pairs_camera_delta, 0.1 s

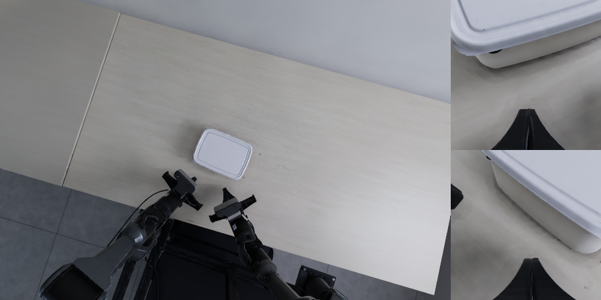R 2 149 831, -32 -66 68, 91 -42 3, 0. L -112 109 835, 41 -37 83, 73 68 -6, 0. Camera 880, 0 -8 -100

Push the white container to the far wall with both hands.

R: position x=+3 y=-5 z=+2 rotation rx=+0.1 ry=+0.1 rz=+0.8 | L: position x=+3 y=-5 z=+2 rotation rx=+0.6 ry=+1.1 rz=+0.0
